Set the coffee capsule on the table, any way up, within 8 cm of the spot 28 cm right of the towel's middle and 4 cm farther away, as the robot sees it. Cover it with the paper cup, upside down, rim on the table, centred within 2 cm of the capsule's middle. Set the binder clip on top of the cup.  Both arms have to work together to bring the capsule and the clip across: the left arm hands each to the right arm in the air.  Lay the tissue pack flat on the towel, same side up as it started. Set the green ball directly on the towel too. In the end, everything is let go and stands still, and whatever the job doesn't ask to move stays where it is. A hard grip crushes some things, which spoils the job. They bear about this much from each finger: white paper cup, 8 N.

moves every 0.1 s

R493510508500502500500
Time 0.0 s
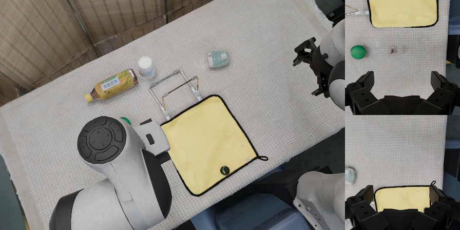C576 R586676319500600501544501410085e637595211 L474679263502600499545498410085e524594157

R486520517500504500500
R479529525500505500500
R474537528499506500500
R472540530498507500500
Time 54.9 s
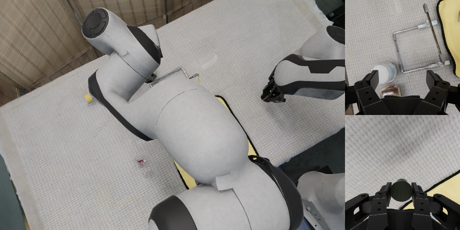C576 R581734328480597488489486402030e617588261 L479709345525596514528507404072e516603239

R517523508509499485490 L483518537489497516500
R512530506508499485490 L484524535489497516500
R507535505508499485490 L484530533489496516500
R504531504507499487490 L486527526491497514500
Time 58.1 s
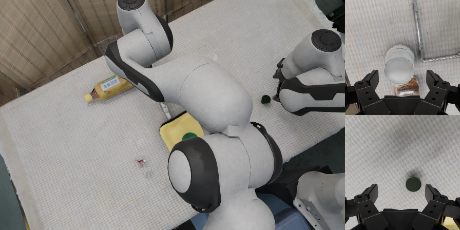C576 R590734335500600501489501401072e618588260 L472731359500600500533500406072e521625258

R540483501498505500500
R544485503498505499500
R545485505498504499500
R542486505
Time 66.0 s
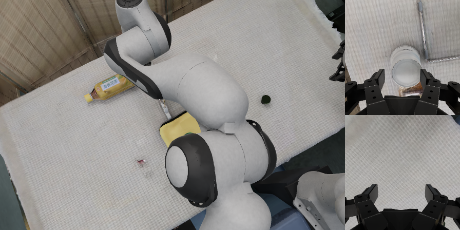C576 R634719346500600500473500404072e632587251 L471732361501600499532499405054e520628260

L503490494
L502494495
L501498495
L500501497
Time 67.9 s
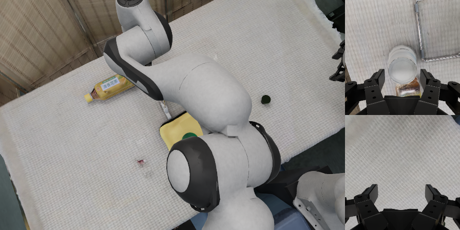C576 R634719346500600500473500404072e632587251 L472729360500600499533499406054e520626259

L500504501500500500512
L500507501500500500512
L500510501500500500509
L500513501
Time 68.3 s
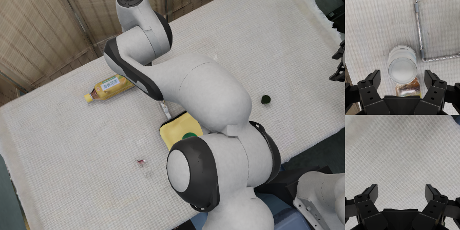C576 R634719346500600500473500404072e632587251 L472730360500600499533499406066e520626259

L500513501
L500514501
L500514501
L500515502
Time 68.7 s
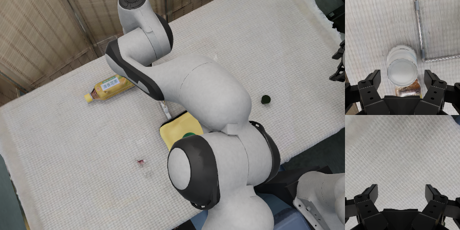C576 R634719346500600500473500404072e632587251 L472732360499600499533499406066e521627259

L500515502
L500513502
L500511502501499498489
L501508502501499498489
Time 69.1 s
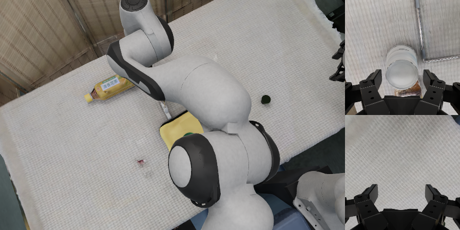C576 R634719346500600500473500404072e632587251 L472734359498600498533499405059e521628260

L501506502501499498492
L501505502
L501505503
L500505502
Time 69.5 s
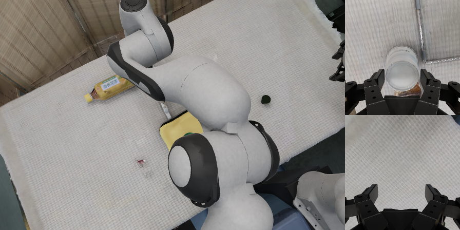C576 R634719346500600500473500404072e632587251 L472735360499600499533499406055e521628260

L500504502
L499503501
hold
hold
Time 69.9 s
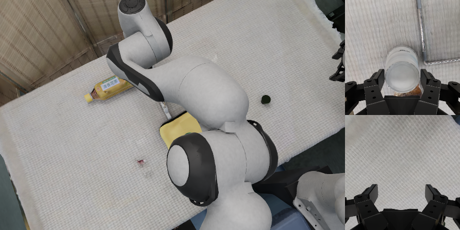C576 R634719346500600500473500404072e632587251 L472736360500600499534499406055e520629260

L501501502
L501503501
L500506501
L499508500
L499509500
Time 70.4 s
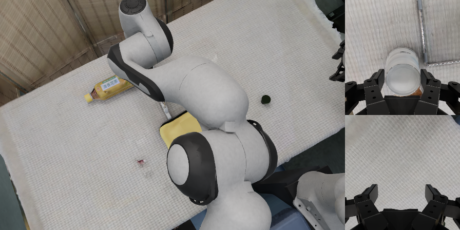C576 R634719346500600500473500404072e632587251 L472737360500600499534499406055e520629261

L499509500
L499509500
L499509500
L499506500
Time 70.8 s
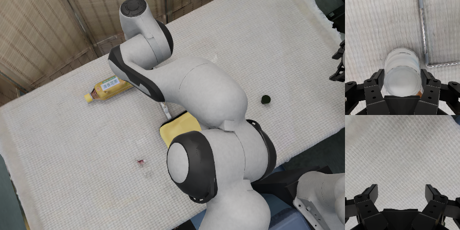C576 R634719346500600500473500404072e632587251 L472740360500600499534499406055e520630261

L499505500
L499505500
L499505500
L499504500
L499504500
L499504500
L499504500
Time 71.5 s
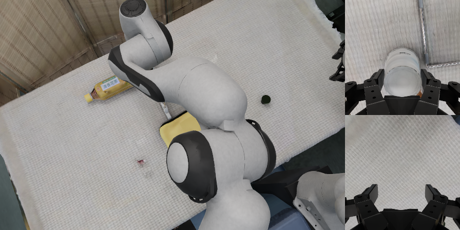C576 R634719346500600500473500404072e632587251 L472740360500600499534499406055e520631261

L499504500
L499503500
L499503500
L499503500
L499488500
L499473500
L499459500
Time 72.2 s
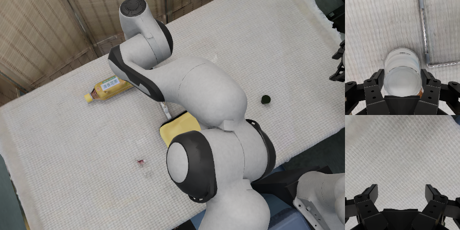C576 R634719346500600500473500404072e632587251 L472739361500600500533500406055e520630261

L500446498
L502452493
L504463489497500499500
L505476487496499499500
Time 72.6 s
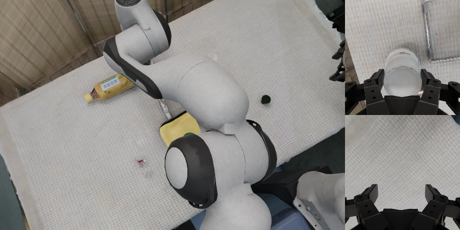C576 R634719346500600500473500404072e632587251 L471729364500600502532502405055e519627260

L505485486496499500500
L504489486496499500500
L503489486496499500500
L503489488497499500500
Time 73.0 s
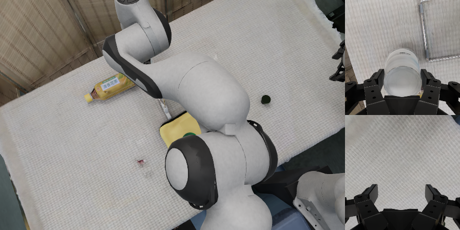C576 R634719346500600500473500404072e632587251 L471728362500600500532500405055e520627259

L503490490
L503493493
L502497495
L501500497
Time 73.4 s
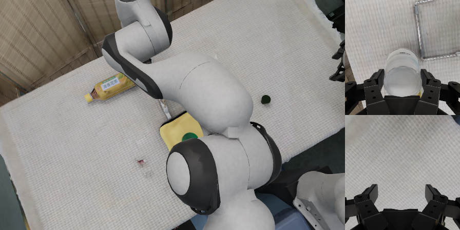C576 R634719346500600500473500404072e632587251 L472725360500600499533499406055e520624258

L499502499
L499502501
L499502502
L499501503
L499501503
L499501503
L499501503
L499501503
L499501503
L499501503
L499501503
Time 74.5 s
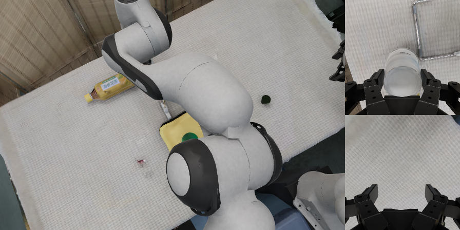C576 R634719346500600500473500404072e632587251 L472726359501600499533499406055e520624258

L499501503
L500501502
L500501502
L500501502
hold
L514500507
L527500512500502500500
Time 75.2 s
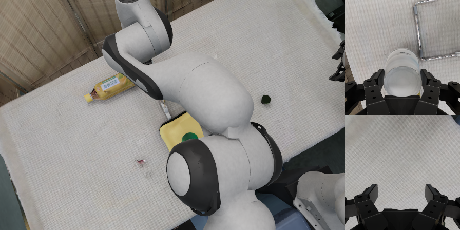C576 R634719346500600500473500404072e632587251 L473726360500600499533499406055e520624258

L539499517500503500500
L545499519499504501500
L546499519499504501500
L544499517498504501500
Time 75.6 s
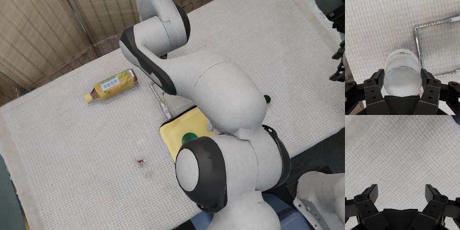C576 R634719346500600500473500404072e632587251 L485725365501600501528501404055e524625258

L542499516498503500500
L541498515497503500500
L540497515497503500500
L540497515497503501500e502513506
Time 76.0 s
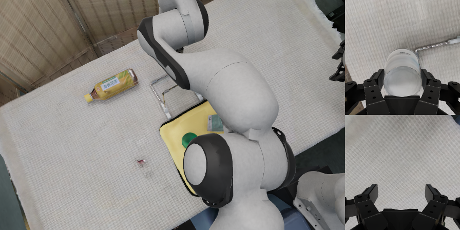C576 R634719346500600500473500404072e632587251 L501725371501600501524501403055e528628259

L541497515497504501500e502513507
L542497514497504501500
L542497512497504500500
L541497510498503500500
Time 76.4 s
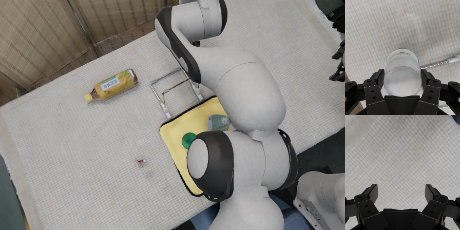C576 R634719346500600500473500404072e632587251 L515724376501600501519501402055e530631260

L542498505498504501500
L544498501498504501500
L545498495497504501500
L545497490497504501500
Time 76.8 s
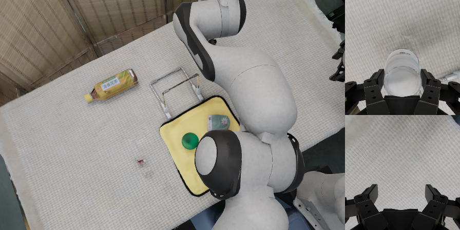C576 R634719346500600500473500404072e632587251 L529724377501600502514502401055e534633259

L543497485497504501500
L541497480497504501500
L539496474497504501500
L537496467497504500500
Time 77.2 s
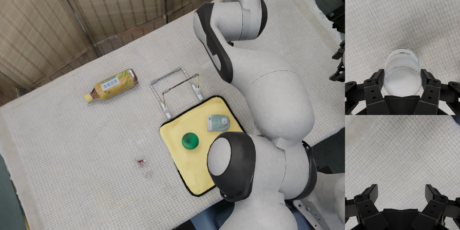C576 R634719346500600500473500404072e632587251 L543725374500600501508501400055e540632257

L534495461498504500500
L532493458499503499500
L529492455499503499500e507460469
L528492452499503499500e504459468
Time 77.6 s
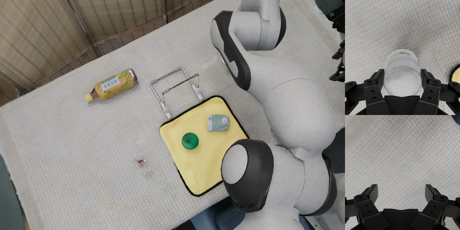C576 R634719346500600500473500404072e632587251 L554725366499600500503501400055e545627251

L528492451499503499500
L529493450499503499500
L530493450499503499500
L531494450499503499500
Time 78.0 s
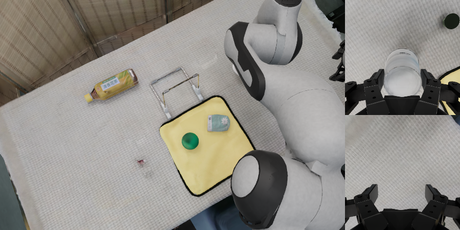C576 R634720346500600500473500404072e632587251 L563724357498600501499501400055e547621245

L530494450499503499500
L529494451499503499500
L528494452499503499500
L528494452499504498500
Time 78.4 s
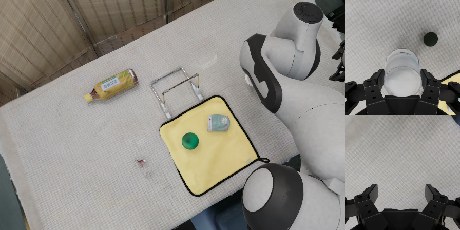C576 R634719346500600500473500404072e632587251 L574724346498600500494500400055e550616238

L518494463
L515496465
L512497469499501499500
L512498470499502499500
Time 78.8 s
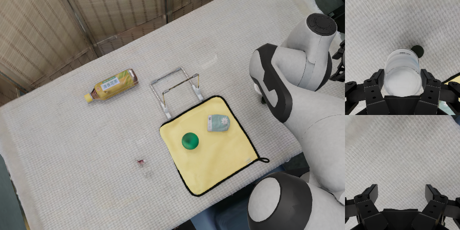C576 R634719346500600500473500404072e632587251 L582724337499600500491500400055e551612233

L509498475e490485489
L506502479
L502505483
L499506486
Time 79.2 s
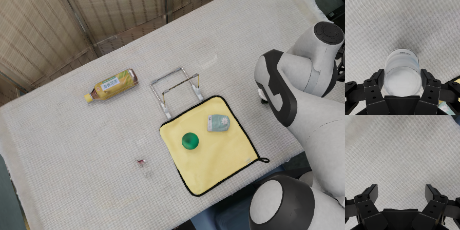C576 R634719346500600500473500404072e632587251 L585726333499600500489500401055e551611231

L497506488
L497506489
L498506490
L499506491
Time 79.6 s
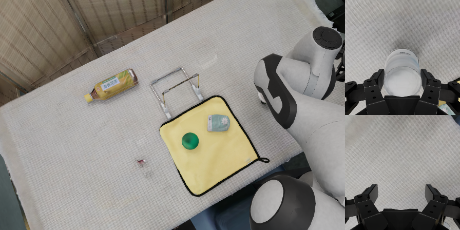C576 R634719346500600500473500404072e632587251 L586729331499600500488500401055e551611231

L499506491
L499504493
L498503494
L497501495
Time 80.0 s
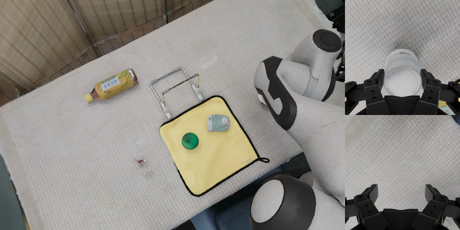C576 R634719346500600500473500404072e632587251 L586730330499600500488500401055e551611231

L497501496
L497501496
L497501496
L497500496
L498499496
L499497497
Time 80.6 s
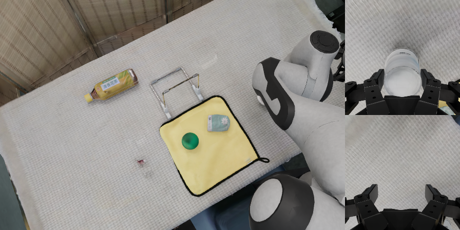C576 R634719346500600500473500404072e632587251 L585731330499600500489500401055e551611232

L501496497
L501496498
L501497498
hold
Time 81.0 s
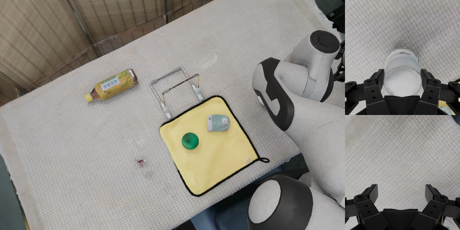C576 R634719346500600500473500404072e632587251 L586730329500600500490500401055e550611231

hold
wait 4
L500507501
L500514501
L500519502
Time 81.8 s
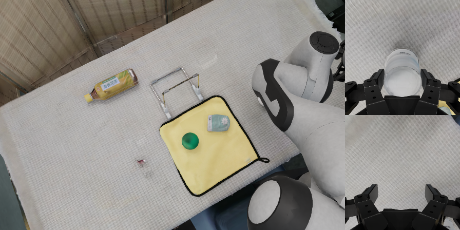C576 R634719346500600500473500404072e632587251 L586731328500600499490499401055e550610231

L500522503
L500522504
L500517505
L501515505
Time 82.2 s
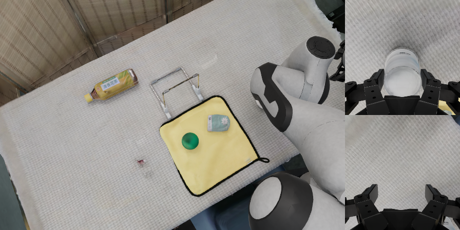C576 R634719346500600500473500404072e632587251 L585735328499600499490499401055e551612232

L502514506
L502515506
L502516505
L502515505
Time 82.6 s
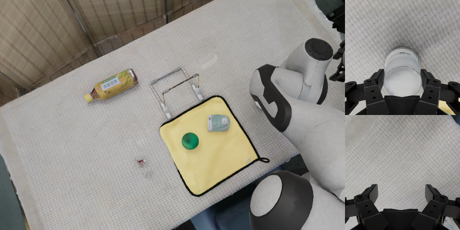C576 R634719346500600500473500404072e632587251 L585737328499600499490499400055e552613233

L502512505
L502510506
L502507506
L502506506
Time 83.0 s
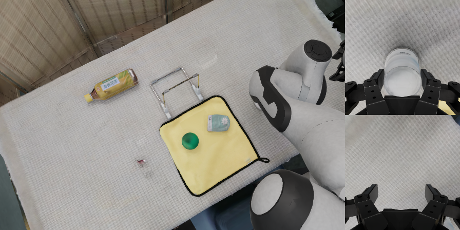C576 R634719346500600500473500404072e632587251 L585738328499600499490499400055e552613233

L502506506501501499508
L503506506501501499508
L502506505500502500506
L502505504
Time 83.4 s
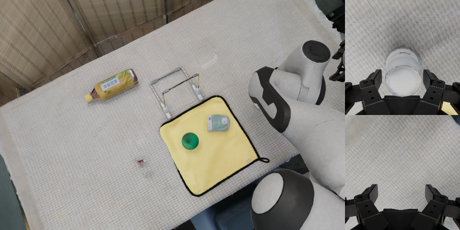C576 R634719346500600500473500404072e632587251 L585739328500600500490500400063e552614233

L502503504
L502500504
L501499503
L500498501
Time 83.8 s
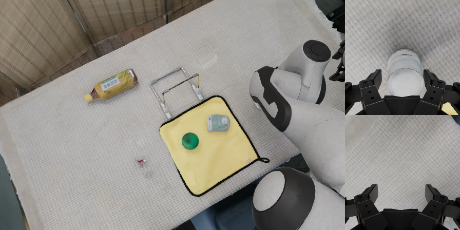C576 R634719346500600500473500404072e632587251 L586740330500600500489500401063e553615234

L499498499
L498499498
L498499498
L498499497
L498499498
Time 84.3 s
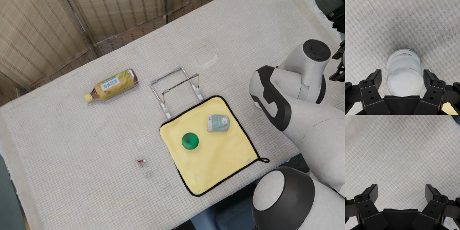C576 R634719346500600500473500404072e632587251 L586740330500600500489500401063e553615234

L499499498
hold
hold
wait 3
L500484499
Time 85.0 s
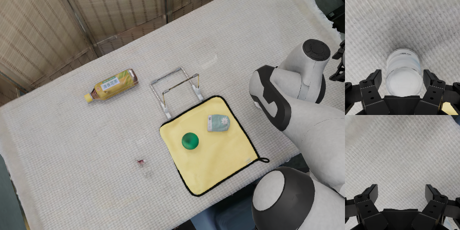C576 R634719346500600500473500404072e632587251 L585740329499600499489499401063e553615234

L500470499
L498457498
L496448496
L483456488501500500485
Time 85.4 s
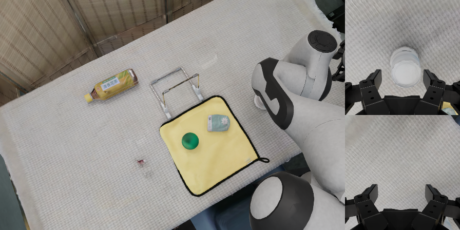C576 R634719346500600500473500404072e632587251 L585730331500600499488499401062e551611232

L471467481501499501485
L460483473500499501488
L453494467
L452499466
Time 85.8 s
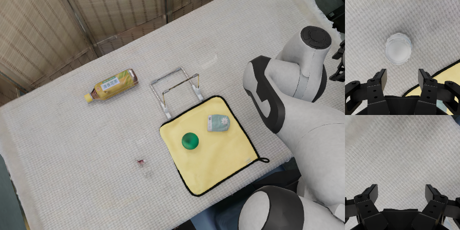C576 R634719346500600500473500404072e632587251 L577724328500600498489498401048e546606228

L453500467
L454500468
L455499468503501499500
L456498468503501499500
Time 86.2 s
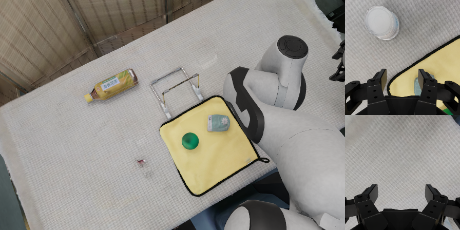C576 R634719346500600500473500404072e632587251 L561725320499600497490497401048e538600224

L457498468503501499500
L458497468503501499500
L458498468503501499500
L459498469503502499500
